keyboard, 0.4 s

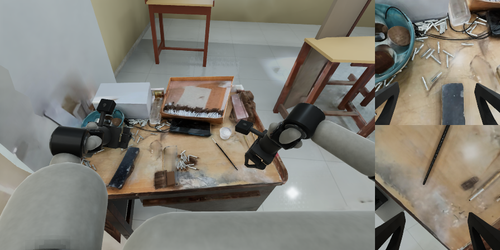R 226 528 350, -20 97 17, 63 0 78, 70. L -237 492 419, 14 72 68, 98 -1 -20, 88. Base. Camera 612, 1 73 69, 100 -1 0

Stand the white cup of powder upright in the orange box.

R> z2 L> z2 B 18 6 0.1
